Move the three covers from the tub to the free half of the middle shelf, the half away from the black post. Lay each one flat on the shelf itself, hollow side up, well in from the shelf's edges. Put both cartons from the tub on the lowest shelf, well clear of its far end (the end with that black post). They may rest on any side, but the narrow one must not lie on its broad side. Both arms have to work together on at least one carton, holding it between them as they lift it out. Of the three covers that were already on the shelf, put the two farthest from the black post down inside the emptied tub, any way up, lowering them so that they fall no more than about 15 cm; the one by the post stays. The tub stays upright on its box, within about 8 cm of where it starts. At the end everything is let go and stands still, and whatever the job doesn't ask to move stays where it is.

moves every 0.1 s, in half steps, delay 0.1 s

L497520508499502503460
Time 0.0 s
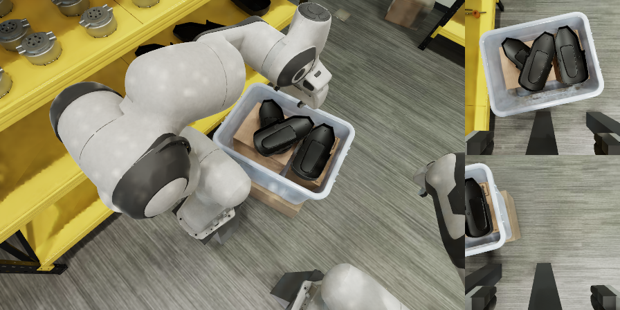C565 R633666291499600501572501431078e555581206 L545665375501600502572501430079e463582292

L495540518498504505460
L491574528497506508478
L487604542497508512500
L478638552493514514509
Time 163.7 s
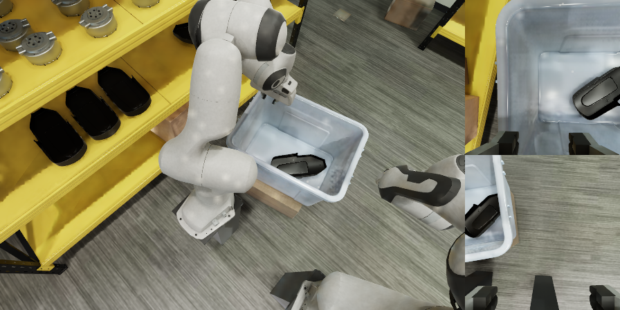C565 R636710306500600500578500438076e587576241 L540740434486599498590512458039e506602373

L435458597536414534500
L434458600540416534500
L432458600547418533500
L432458603548418532500
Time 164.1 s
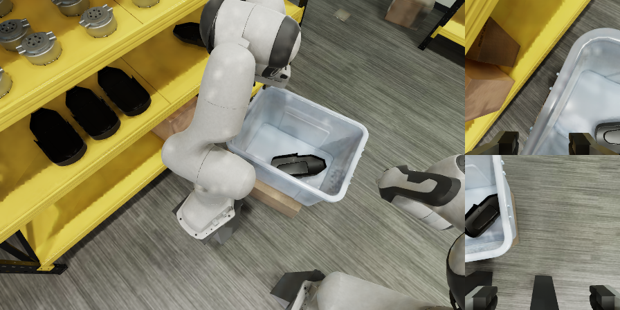C565 R636710306500600500578500438076e587576241 L528733447467594505594533503039e512601369

L432464609551420529500
L430470615555420527500
L428480629558422525500
L424488640561422526500
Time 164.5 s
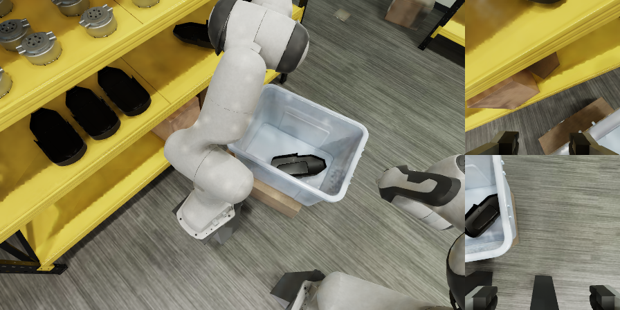C565 R636710306500600500578500438076e587576241 L515724461451587510578538549039e517604369

L423502656561428522500
L427512667562432519500
L436520669560442514500
L447524669557448508500
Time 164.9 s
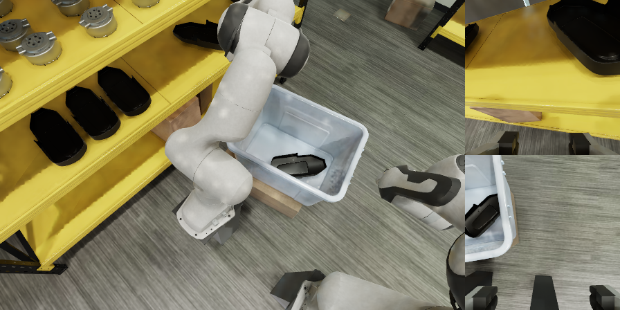C565 R636710306500600500578500438076e587576241 L500721481438577515551525582039e520614376

L453534648549458506500
L457540629543464502500
L466542600534472502500
L476540580529478500500
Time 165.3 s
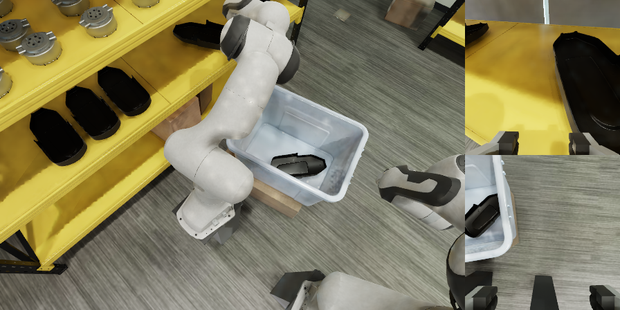C565 R636710306500600500578500438076e587576241 L490724498433572517533508594039e520628384

L495530555520486500500
L511522537513492500500
L521514526511496499500
L522512518508496498500
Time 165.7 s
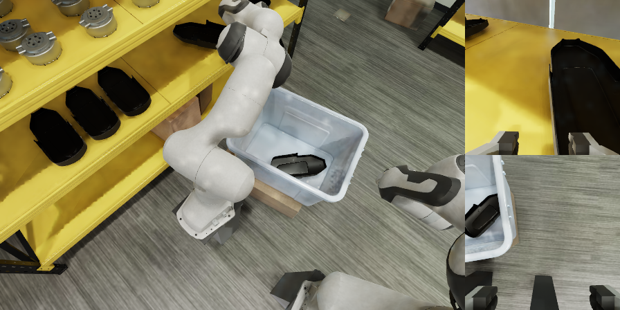C565 R636710306500600500578500438076e587576241 L486726503432571518529503596039e518635388

L520510515507498497500
L519512513505498497500
L517512512
L513510509
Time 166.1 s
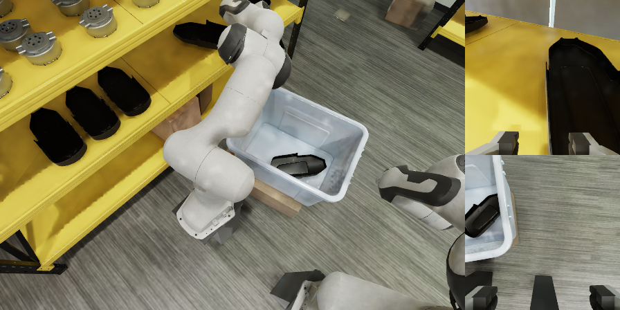C565 R636710306500600500578500438076e587576241 L488727505433571519528500596039e518637388

L507506506
hold
hold
L496494497
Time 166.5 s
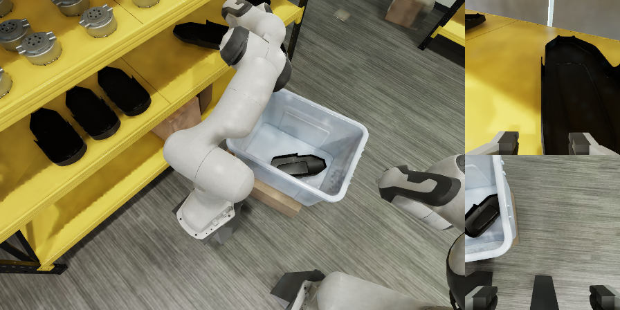C565 R636710306500600500578500438076e587576241 L489728505432571520528500596039e519639388

L496496497
L498496496
L500498496
L500498496
L500498496
L500498496
L500498496
L496508497
L490520498500498500500
L487530500
L481542502
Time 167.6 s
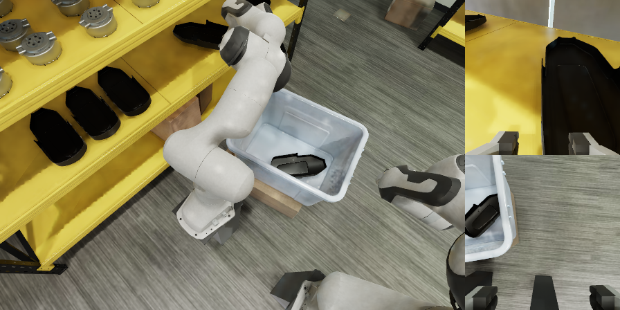C565 R636710306500600500578500438076e587576241 L488728505432570519527500596039e519640388

L480546505
L482548509501500502500
L490538511
L496526515
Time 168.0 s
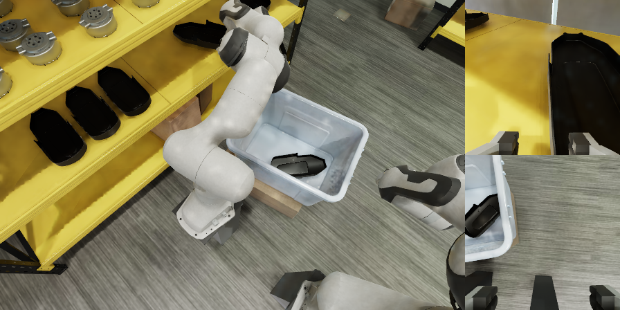C565 R636710306500600500578500438076e587576241 L485733504431570517526502597039e518642389

L501518517
L501514517
L501512517
L499514516
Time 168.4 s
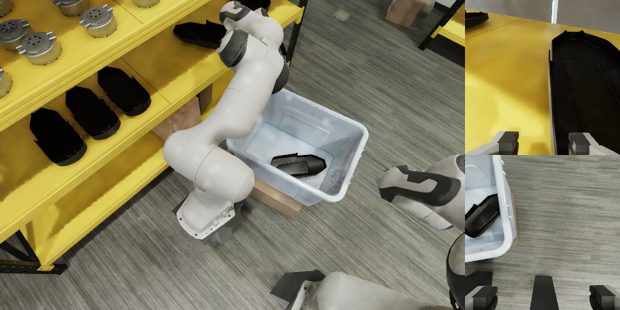C565 R636710306500600500578500438076e587576241 L486733504431570517526502597039e518643389

L500514513
L498512510
L501508506
L502504504
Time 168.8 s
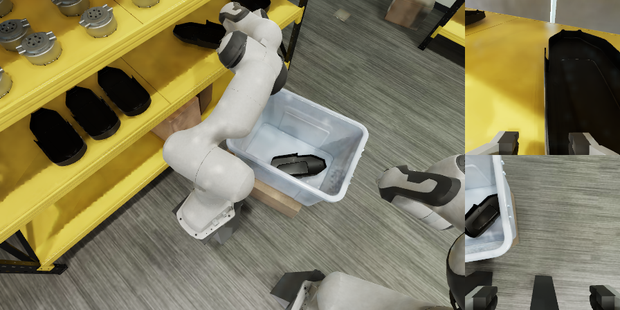C565 R636710306500600500578500438076e587576241 L485735506431570519527500596039e517645390

hold
L502496499
L501496497
L500496496
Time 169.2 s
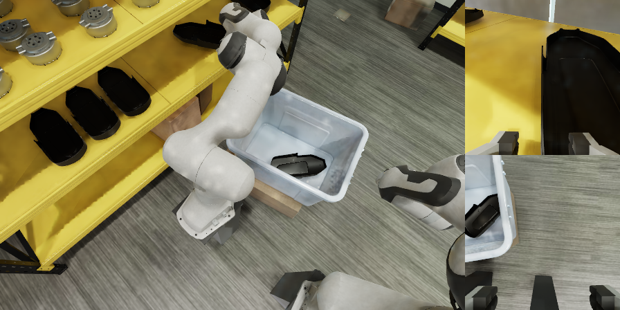C565 R636710306500600500578500438076e587576241 L486736506431570520527500596039e517646390

L500498496
L500498496
L500498496
L500498496
L500498496
L500498496499500498461
L500498496499500498461
L500498496499500498478
L498496496
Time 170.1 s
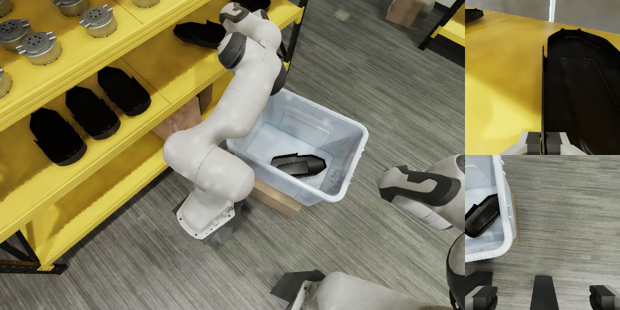C565 R636710306500600500578500438076e587576241 L486736506431570519527500596005e517646390

L498496496
L498496496
L498496496
L499498498
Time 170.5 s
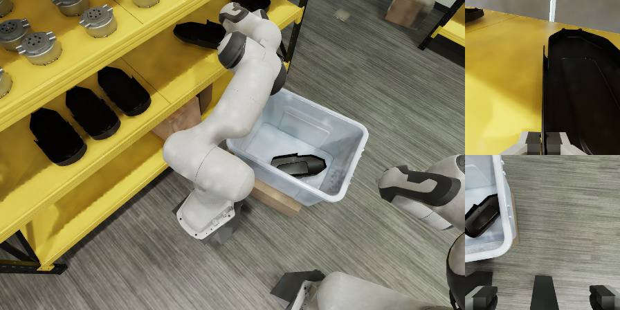C565 R636710306500600500578500438076e587576241 L485735506431570519527500596005e517645390

hold
hold
hold
hold
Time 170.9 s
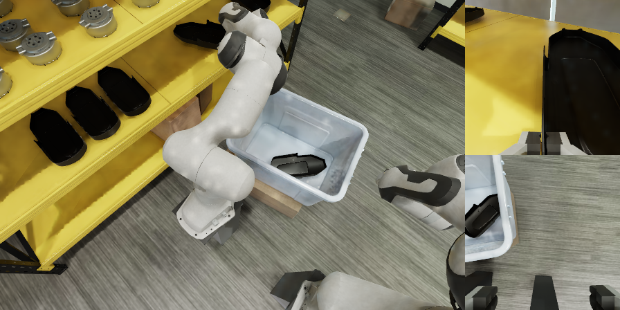C565 R636710306500600500578500438076e587576241 L485735506432571519527500596005e517644390

L498486496
L497472495497500499496
L512454488495498498496
L530438479492498497496
L558428464489498496496
L583424450485498496496
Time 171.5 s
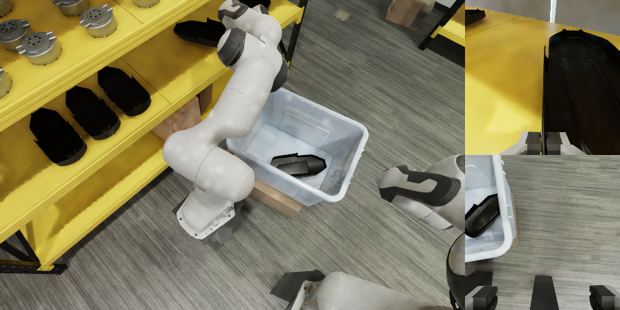C565 R636710306500600500578500438076e587576241 L488729505433572518526501596005e518639388

L595428415478494495496
L598434385473492495496
L597448359472492498496
L593460345474494501496
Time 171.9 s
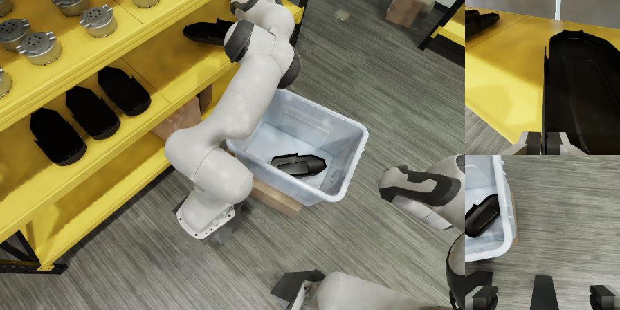C565 R636710306500600500578500438076e587576241 L503720492435576508524510596005e524627381

L595474340481498502496
L596482344487500506496
L598492347497504508496
L599498354502508510496
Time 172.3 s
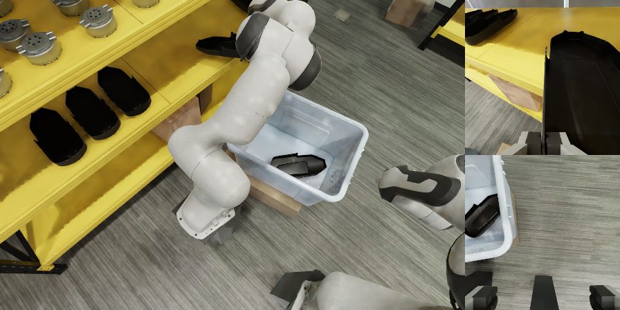C565 R636710306500600500578500438076e587576241 L523719466436576502527521594005e532615367

L595502360510512511496
L593504370515518513496
L590512376517522508496
L587518379515522504496e518460425
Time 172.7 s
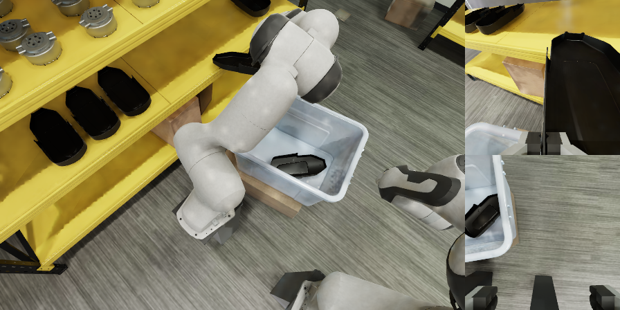C565 R636710306500600500578500438076e587576241 L539722447434575508534520592005e538608356

L588520383515524499496e510462431
L592518386515524495496
L596514388514526491496
L598510389513526490496
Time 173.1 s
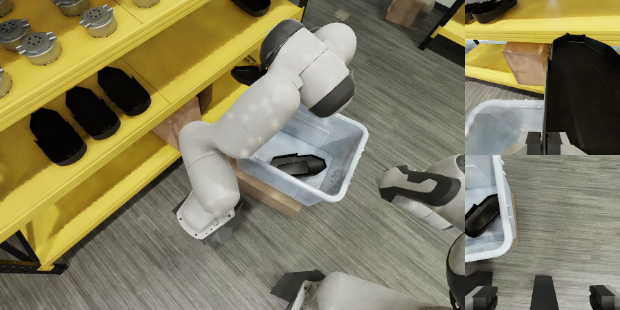C565 R636710306500600500578500438076e587576241 L555728426439577519547516587005e541604345

L600508389510526489496
L602508388510526489496
L603508390510526489496
L606508392510526489496
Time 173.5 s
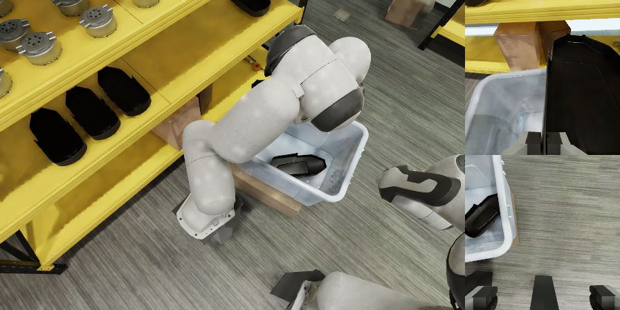C565 R636710306500600500578500438076e587576241 L574732402449581529562511578005e543601335

L601528406510522489496
L594548418510518489496
L557596462510510493496
L522642500511502499496
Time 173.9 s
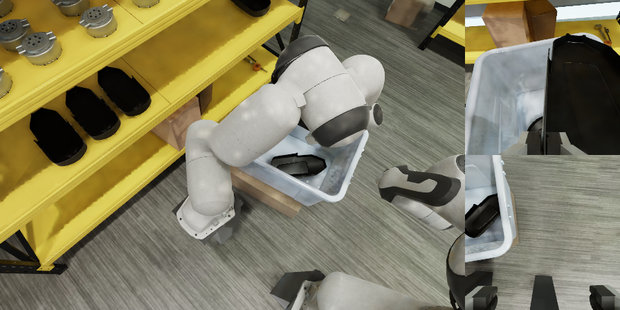C565 R636710306500600500578500438076e587576241 L587739385458585533570507571005e547605330

L504680531512498503496
L504700547515496504496
L514708549516498501496
L524710546518500500496
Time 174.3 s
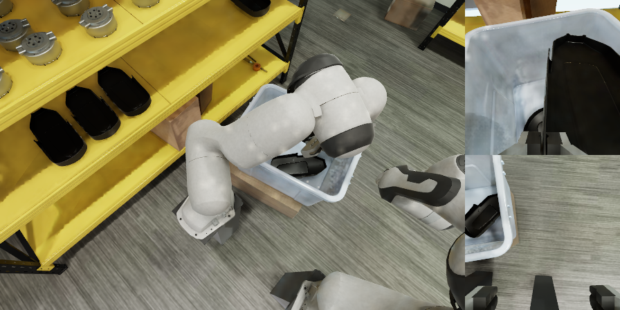C565 R636710306500600500578500438076e587576241 L584764385457584534570506572005e557622331

L526704541518504500496
L525698539518506500496
L524686537515506499496
L524678537515504499496
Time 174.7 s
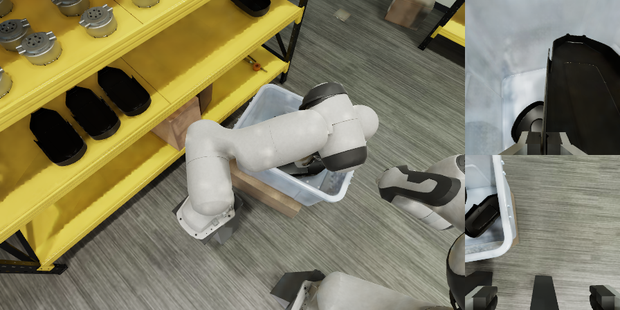C565 R636710306500600500578500438076e587576241 L584790385458583538571504570005e564645332

L524658537513502498496e506672508
L523642535511500499496
L520614533508498498496
L516592530508498498496
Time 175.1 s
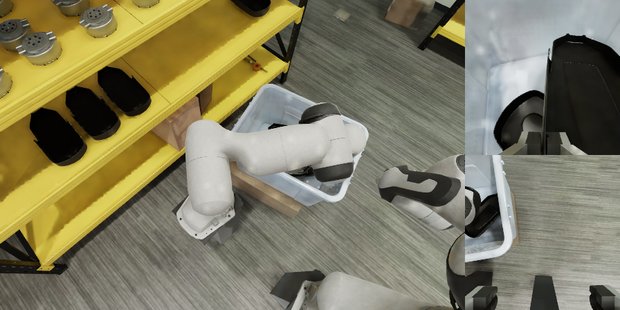C565 R636710306500600500578500438076e587576241 L585807386458582540572503569005e565660333

L513562527508498498496
L512540525508496498496
L511526524506496499496
L510518522506496499496
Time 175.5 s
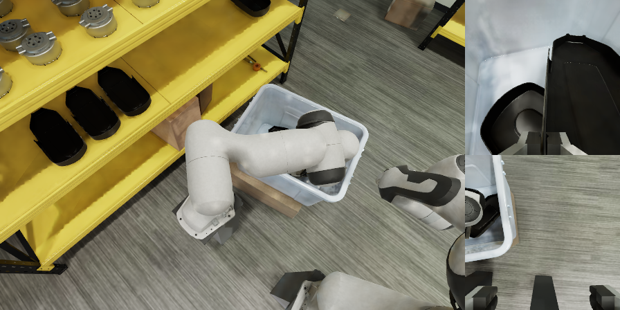C565 R636710306500600500578500438076e587576241 L586812387459582540573502568005e565668333

L506516522507496501496
L503518521507496501496
L504518518507496501496
L509514514
